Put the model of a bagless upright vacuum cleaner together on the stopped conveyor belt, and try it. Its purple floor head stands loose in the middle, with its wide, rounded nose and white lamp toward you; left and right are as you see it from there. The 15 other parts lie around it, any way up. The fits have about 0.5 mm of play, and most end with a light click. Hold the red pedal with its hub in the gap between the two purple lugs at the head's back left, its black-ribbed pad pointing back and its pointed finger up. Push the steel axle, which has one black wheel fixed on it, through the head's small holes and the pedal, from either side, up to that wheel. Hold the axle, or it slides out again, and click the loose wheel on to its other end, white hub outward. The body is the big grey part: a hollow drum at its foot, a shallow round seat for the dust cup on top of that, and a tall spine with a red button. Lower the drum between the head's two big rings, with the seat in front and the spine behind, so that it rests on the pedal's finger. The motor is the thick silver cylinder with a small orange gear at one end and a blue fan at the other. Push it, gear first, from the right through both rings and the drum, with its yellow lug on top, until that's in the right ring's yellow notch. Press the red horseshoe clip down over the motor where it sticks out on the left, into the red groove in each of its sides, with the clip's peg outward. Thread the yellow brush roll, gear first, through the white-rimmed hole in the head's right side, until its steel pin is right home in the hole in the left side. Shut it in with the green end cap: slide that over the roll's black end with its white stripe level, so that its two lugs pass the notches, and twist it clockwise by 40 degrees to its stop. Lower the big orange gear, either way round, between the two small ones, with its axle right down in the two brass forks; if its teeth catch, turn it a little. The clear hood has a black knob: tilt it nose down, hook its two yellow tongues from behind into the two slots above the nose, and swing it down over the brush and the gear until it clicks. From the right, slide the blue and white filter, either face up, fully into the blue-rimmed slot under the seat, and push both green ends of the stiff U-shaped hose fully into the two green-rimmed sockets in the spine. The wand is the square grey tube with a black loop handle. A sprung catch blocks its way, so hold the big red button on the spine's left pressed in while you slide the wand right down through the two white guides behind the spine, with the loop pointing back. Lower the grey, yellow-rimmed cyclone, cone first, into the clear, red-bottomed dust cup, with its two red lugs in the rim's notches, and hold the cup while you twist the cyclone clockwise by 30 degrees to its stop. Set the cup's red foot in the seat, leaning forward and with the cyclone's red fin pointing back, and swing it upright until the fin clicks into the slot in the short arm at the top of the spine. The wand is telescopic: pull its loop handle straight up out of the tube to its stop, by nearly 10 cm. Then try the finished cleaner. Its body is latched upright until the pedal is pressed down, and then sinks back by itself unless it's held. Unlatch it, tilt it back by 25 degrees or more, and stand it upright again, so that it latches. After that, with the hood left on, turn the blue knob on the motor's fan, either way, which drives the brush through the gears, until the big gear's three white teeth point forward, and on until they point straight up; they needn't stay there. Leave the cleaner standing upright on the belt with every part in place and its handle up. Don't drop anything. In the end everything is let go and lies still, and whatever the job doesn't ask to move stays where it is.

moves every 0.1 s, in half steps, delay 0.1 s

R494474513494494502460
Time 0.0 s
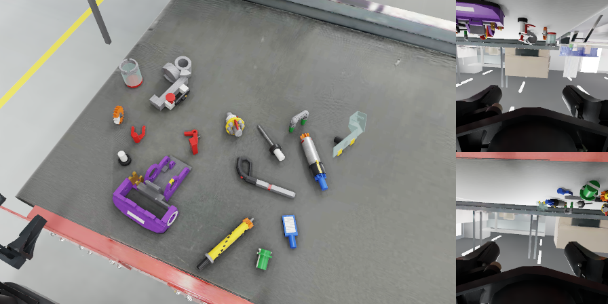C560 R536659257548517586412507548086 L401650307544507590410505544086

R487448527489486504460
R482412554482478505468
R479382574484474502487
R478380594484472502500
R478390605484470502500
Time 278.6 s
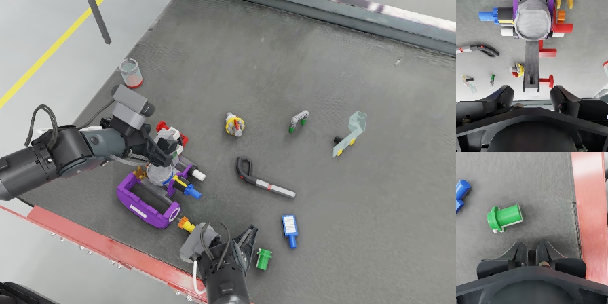C560 R508685289514597521445525420011 L467645345540572557417502556051

L511510513
L511506513
L511500511
L512502510
L513502512
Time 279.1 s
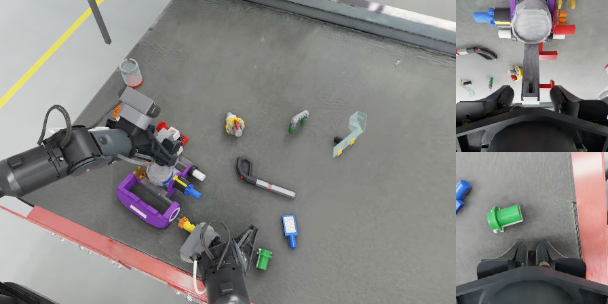C560 R508685289514597521445525420011 L468648346539573556417501556051

L513502512
L511496511
L509492507
L508490505
L508488503
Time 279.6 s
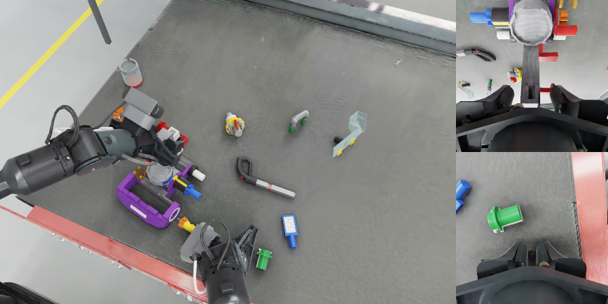C560 R508685289514597521445525420011 L468650347539573556417501556051

L508488503
L508488503
L505490502
L503494501
hold
L502498499500500500460
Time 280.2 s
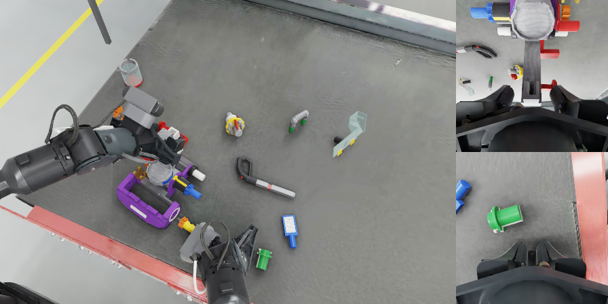C560 R508685289514597521445525420011 L469649348540572557417502556051

L500498500500500500460
L500500500500500500463
L499500498498500501475
L501500497498500501475
L501502497498500501475
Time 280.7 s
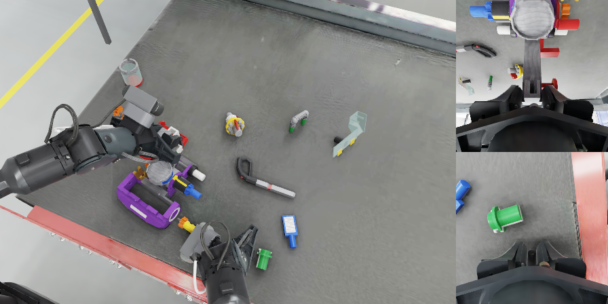C560 R508685289514597521445525420011 L469648348540571557417502556026

L501500497
L501500497
L499500498
L499500498
hold
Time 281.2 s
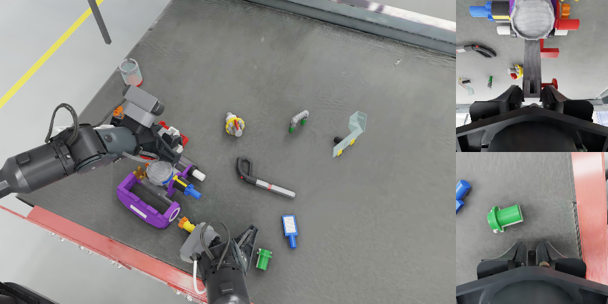C560 R508685289514597521445525420011 L469648348540572557417501556026

R495496504497504499490
R491490505497506497490
R489494506496506495490
R487500501494502496490
R491506499495502498490
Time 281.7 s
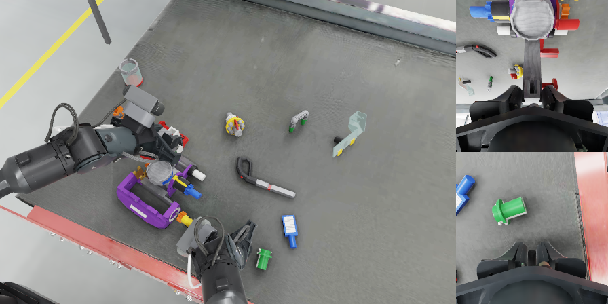C560 R506683291515597521443526422011 L469648348540572557417501556026

R496506495
R500506494
R502504493
R502504493
R502504493
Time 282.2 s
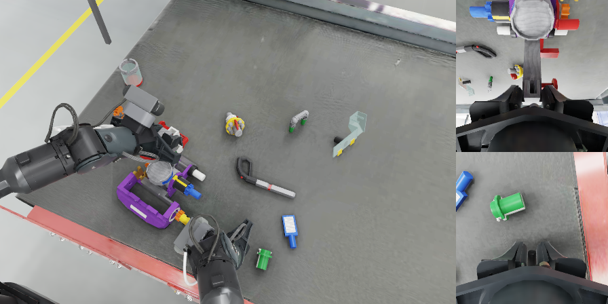C560 R505684292515597521443526422011 L469648348540572557417501556026

R502504493
R502504495
R503502497
hold
hold
hold
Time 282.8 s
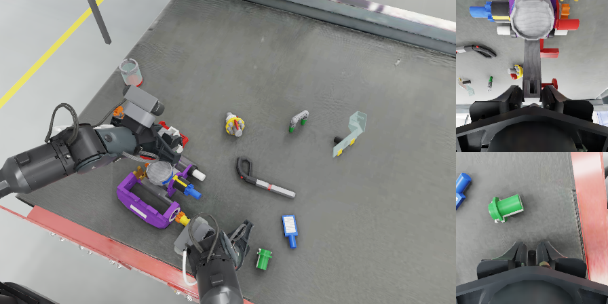C560 R505684291516597519443525422011 L469648348540572557417501556026

R496502500
R492502501
R494502500
R496500500
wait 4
R495498504
R490496508
R490498508
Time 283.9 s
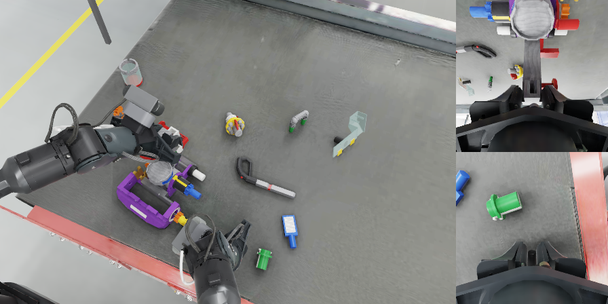C560 R504684291516597519443525422011 L469648348540572557417501556026

R491500505
R489500506
R486498509
R486498509
R485498512
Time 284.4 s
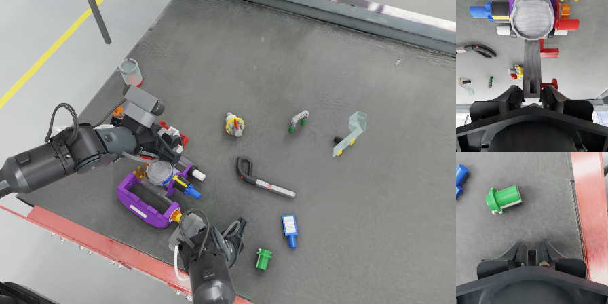C560 R502684293517597519443525421011 L469648348540572557417501556026

R485498512
R485496510
R485496510
R485496512
R487496511
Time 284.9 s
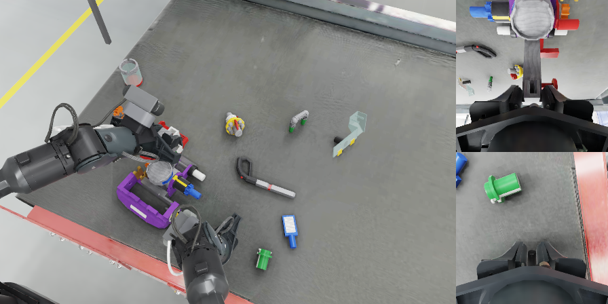C560 R499684295516597519443525421011 L469648348540572557417501556026

R488496509
R490496508
R488496509
R488496509
R486496509
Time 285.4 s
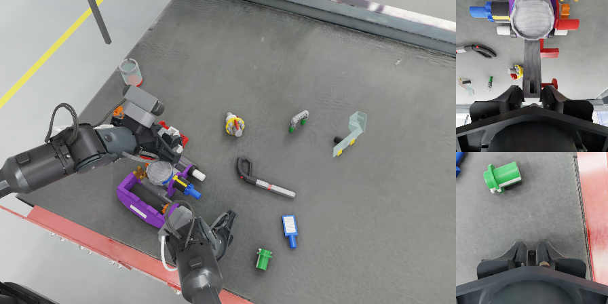C560 R497684296516597519444525421011 L469648348540572557417501556026

R486496509
R488496509
R488494509
R486494509
R488494509
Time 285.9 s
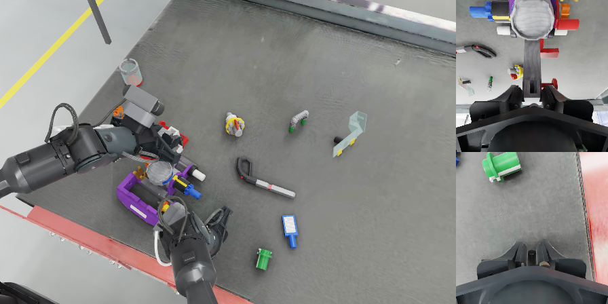C560 R494684298516597519444525421011 L469648348540572557417501556026

R488494509
R486496509
R488494509
R486494509
R486492508
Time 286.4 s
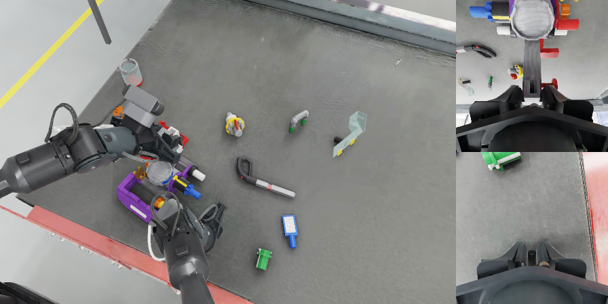C560 R491684300516597519443525421011 L469648348540572557417501556026

R486494508
R486492508
R485492510
R486492509
R486490509
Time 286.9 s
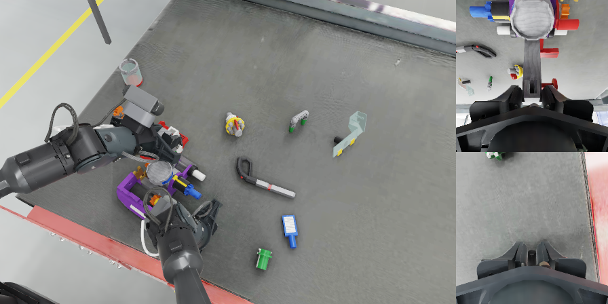C560 R489684302517597518443525421011 L469648348540572557417501556026

R486490509
R486490509
R486490509
R485490510
R486488508
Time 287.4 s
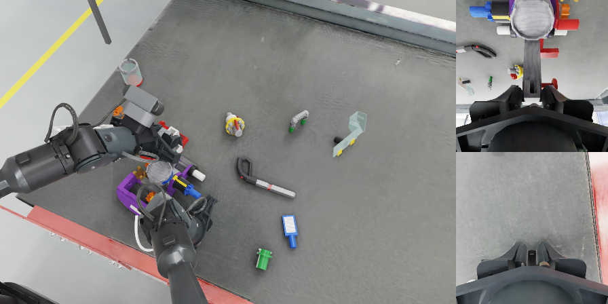C560 R486684304517597518444525421011 L469648348540572557417501556026

R485488510
R485488510
R486488509
R486488508
R486486508
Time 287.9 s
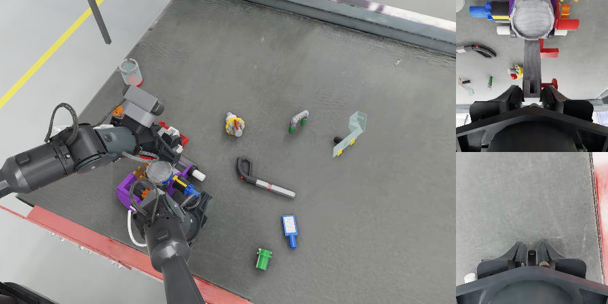C560 R483684306517597519444525421011 L469648348540572557417501556026

R486486508503500503490
R486486509
R485486510
R486486508
R488484507
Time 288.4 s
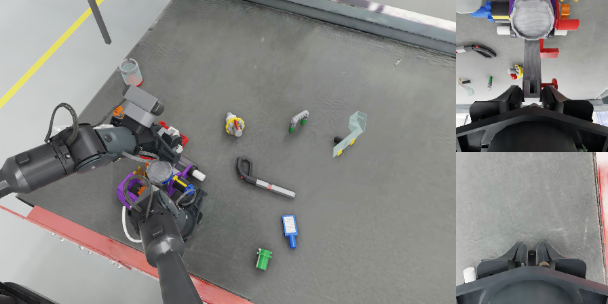C560 R480684308517597519444525421011 L469648348540572557417501556026

R489490504
R489496504
R488498502501502502490
R492494501
R494492500
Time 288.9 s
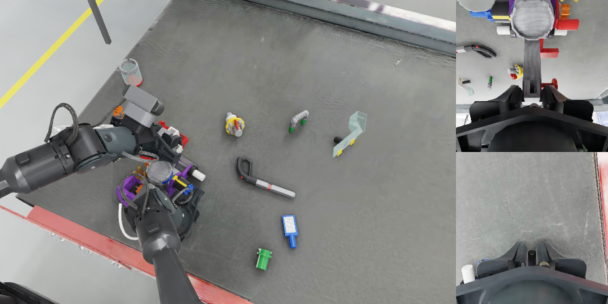C560 R479685309518597518444525421011 L469648348540572557417501556026

R494494500
R495494498
R495494498
R496494500
R496494500
R496494500
R496494500
R497496499
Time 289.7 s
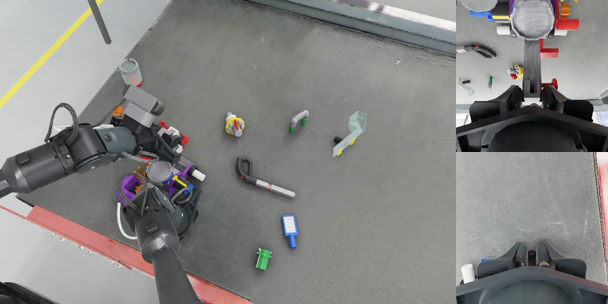C560 R479685309518597518443525422011 L469648348540572557417501556026

hold
hold
hold
hold
hold
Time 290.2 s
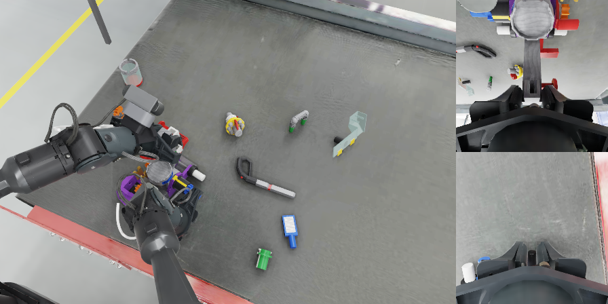C560 R478684309517597518443525422011 L469648348540572557417501556026

hold
hold
R497498503
R492496507
R490496508
R486496509
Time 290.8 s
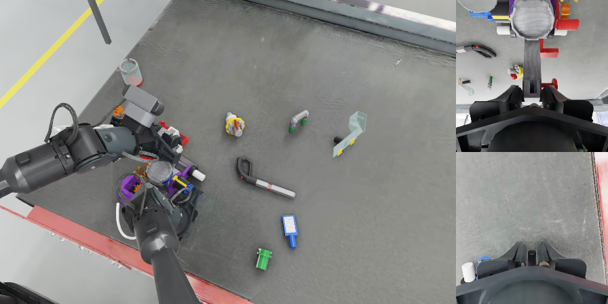C560 R478684309517597518443525421011 L469648348540572557417501556026

R485496512
R483496513
R485498512
R482498515
R477496517
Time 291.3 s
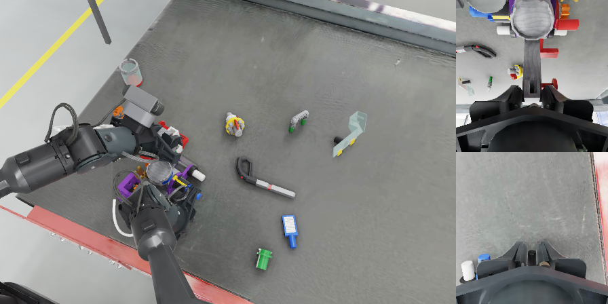C560 R478684309518597517444524421011 L469648348540572557417501556026

R476496520506500504490
R500500500500500500490
hold
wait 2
R494500507504500505490
R491502510507498508490
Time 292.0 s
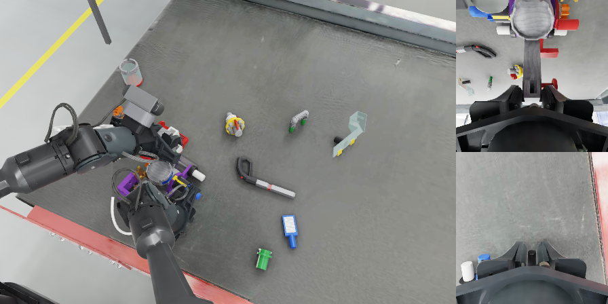C560 R478684309519597516444524421011 L469648348540572557417501556026

R489502511507500506490
R488500513507500506490
R486500514506500504490
R482498515506500504490
R479498519506500504490
R476498520506500504490
R474498521506500504490
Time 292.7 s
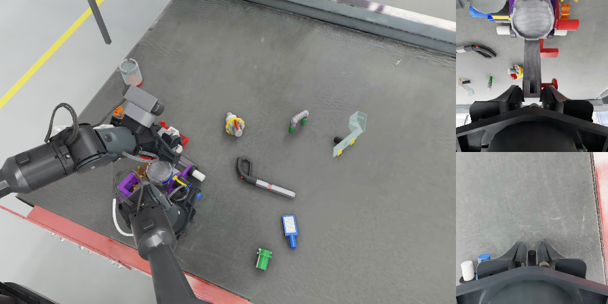C560 R478684309518597516444524421011 L469648348540572557417501556026

R500500500500500500490
hold
hold
hold
hold
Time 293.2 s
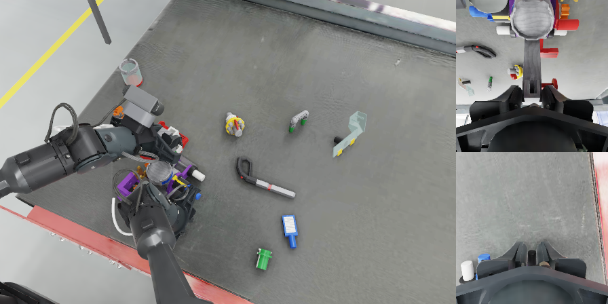C560 R477684309518597516444524421011 L469648348540572557417501556026

R500506500503500501490
R503510497503502503490
R503510497
R509508495503502501490
R514504491
R514502491
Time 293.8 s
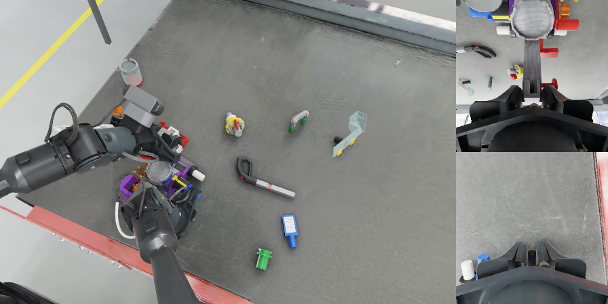C560 R477685309516597520443525422011 L469648348540572557417501556026

R512502491
R512504491
R512504493
R512504493
R512504493
R510504492
R508504493
R509504495
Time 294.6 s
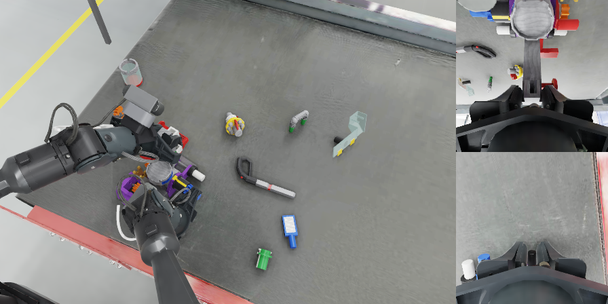C560 R477684309515597520443525422011 L469648348540572557417501556026

R507504495
R507502495
R505502496
R503502497
R503502497
R503502497
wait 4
R502500499
R501500502500498500490
hold
hold
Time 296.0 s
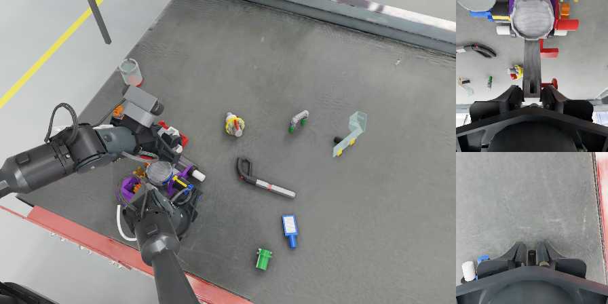C560 R478684309516597520443525422011 L469648348540572557417502556026

hold
hold
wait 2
R494500507
R489498511
R483498513
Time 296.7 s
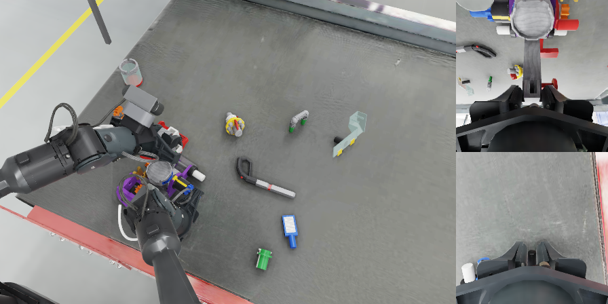C560 R479685308517597519443525421011 L469648348540572557417502556026

R482496515
R479496517
R476494520506498504490
R472494523506498504490
R471496524506498504490
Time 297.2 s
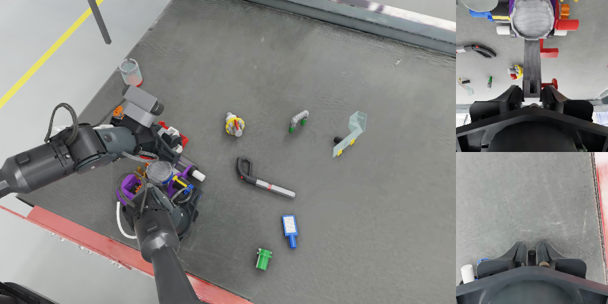C560 R479685309518597517444524421011 L469648348540572557417502556026

R469494525507498506490
R468494523507498506490
R470494522508498505490
R470494522507498506490
R500500500500500500490
